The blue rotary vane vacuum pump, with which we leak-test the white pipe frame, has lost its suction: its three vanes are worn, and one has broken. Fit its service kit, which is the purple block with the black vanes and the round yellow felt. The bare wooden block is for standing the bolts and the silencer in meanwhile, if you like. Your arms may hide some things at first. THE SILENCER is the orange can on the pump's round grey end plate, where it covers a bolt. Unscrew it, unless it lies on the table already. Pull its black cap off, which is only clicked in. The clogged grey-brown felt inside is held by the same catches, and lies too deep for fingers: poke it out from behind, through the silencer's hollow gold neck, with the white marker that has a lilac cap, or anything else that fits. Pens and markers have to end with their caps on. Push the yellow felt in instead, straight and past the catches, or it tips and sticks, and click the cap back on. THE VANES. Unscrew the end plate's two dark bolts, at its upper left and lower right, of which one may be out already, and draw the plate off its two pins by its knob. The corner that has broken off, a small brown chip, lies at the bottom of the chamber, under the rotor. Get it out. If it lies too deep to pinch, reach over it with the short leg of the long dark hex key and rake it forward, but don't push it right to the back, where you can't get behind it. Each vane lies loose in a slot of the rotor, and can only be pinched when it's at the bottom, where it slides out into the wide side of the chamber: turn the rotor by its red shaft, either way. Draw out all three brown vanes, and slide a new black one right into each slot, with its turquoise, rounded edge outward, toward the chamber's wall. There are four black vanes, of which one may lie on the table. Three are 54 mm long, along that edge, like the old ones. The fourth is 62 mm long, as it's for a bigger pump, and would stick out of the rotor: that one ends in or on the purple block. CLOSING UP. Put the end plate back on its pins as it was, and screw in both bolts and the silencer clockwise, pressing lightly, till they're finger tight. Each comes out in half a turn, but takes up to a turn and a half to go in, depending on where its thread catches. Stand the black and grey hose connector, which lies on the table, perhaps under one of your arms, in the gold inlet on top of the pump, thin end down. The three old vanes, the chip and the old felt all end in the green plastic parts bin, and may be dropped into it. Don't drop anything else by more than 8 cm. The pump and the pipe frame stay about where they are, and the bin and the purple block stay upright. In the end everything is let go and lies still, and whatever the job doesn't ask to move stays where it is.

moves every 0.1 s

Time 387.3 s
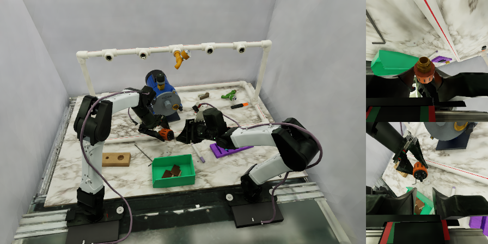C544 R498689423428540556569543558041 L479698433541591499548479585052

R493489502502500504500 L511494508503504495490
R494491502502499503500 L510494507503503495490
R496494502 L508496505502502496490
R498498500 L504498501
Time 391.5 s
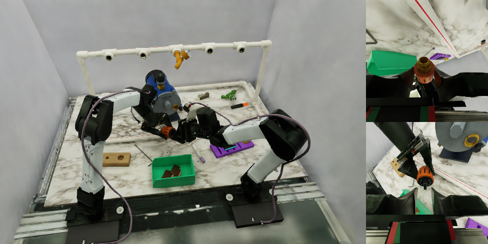C544 R491689427424537554564528571035 L482696435546589500550474583052

R496503503
R494504504
R493503505
R492501506
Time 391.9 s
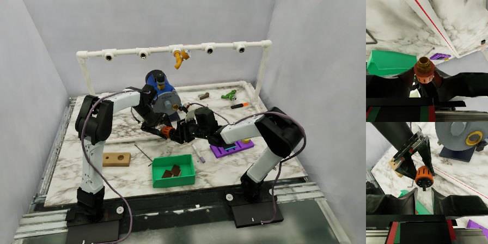C544 R490691428425538553565528571035 L482696435545589500550474583052

R494499505
R496498504
R498497502
R499497501
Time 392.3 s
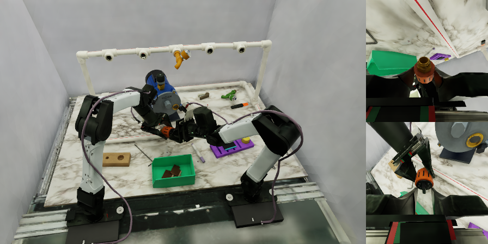C544 R489691429424538554564528571035 L482696435545589500550474583052

hold
hold
R500499500500501500465
R500499500500501500465
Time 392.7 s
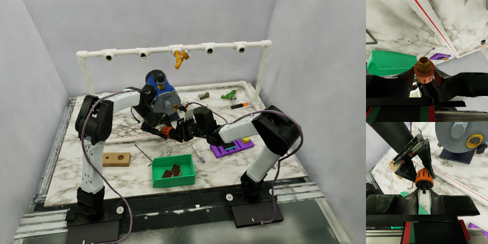C544 R489691429424537554564528571015 L482696435545589500550474583052

R500499500500501500479
R500500500500501500492
R500500500500501500492
R500500500500501500492
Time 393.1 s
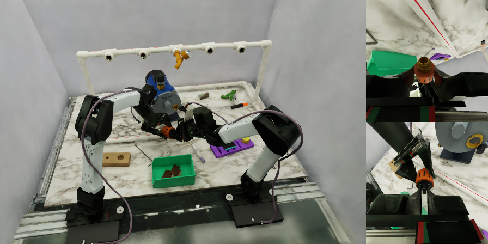C544 R489691429425537554565528571009 L482696435545589500550474583052

hold
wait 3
R504498498
R507496495
R510495493
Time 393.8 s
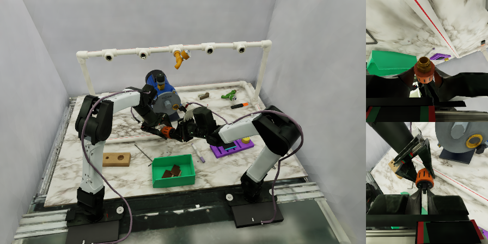C544 R489691429425537554565528571009 L482696435545589500550474583052

R514494491
R516494489 L499501501
R518494488 L497502502
R514495490 L496503503501500503490
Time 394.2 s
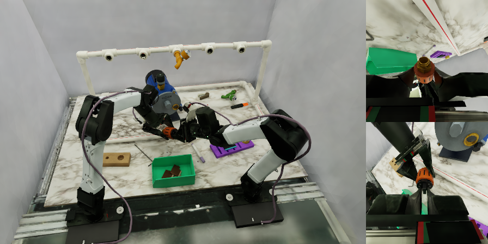C544 R492688426425537555565528571009 L483695434547588499551475582052

R513495491 L495503504502499503490
R514502491 L498501502
R516510490497499497492
R517513488496499496492 L502498500
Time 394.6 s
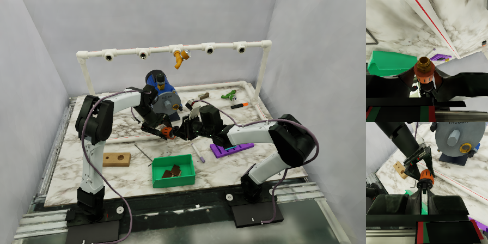C544 R493683426424533556564528571009 L482696435544590500551475582052

R516513488496499496492 L502498499
R516513488496499496492 L502498499
R515514489496499496492 L502498499
R513515490496499496492 L502498499
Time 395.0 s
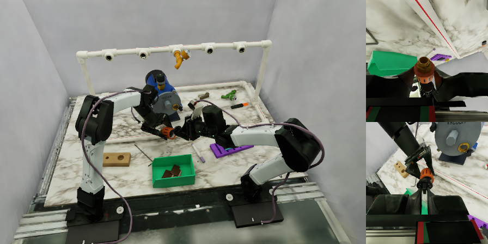C544 R495682424424533556564528571009 L482696435544590500551475583052

R511517492496499496492 L502498499
R509517493496499496492 L502498499
R509517493496499496492 L502499499
R509517493496499496492 L502499500
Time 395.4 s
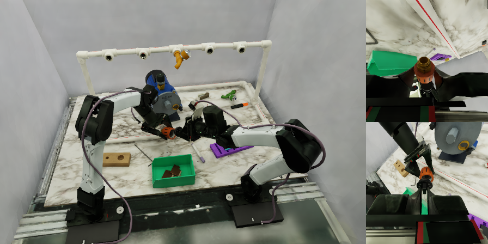C544 R496683423424535556565528571009 L482696435544590500551475583052

R508514494497499496492
R504508496498499498492
R501502499
hold
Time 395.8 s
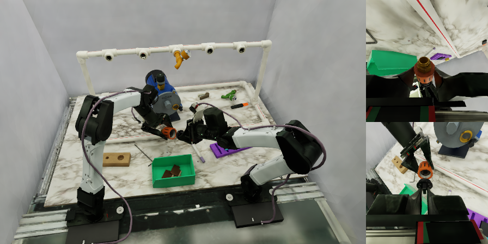C544 R498686422425538554565529570009 L482696434545589500551475582052

hold
hold
hold
R499502501498501496492 L484498500502501505490
R497504502494502492492 L469495500504502510490
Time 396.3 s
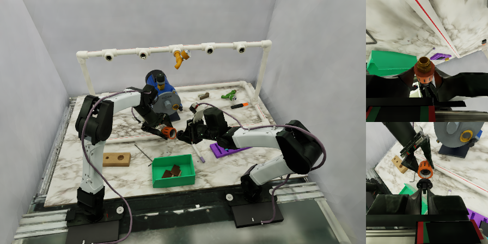C544 R498686422425538554565529571009 L482696435545589500551474582052

R497504502494502493492 L469495499504503511490
R495501505493503491492 L460491498506503514490
R494503505491504490492 L456485496509505517490
R493505504489504488492 L450481496511505518490
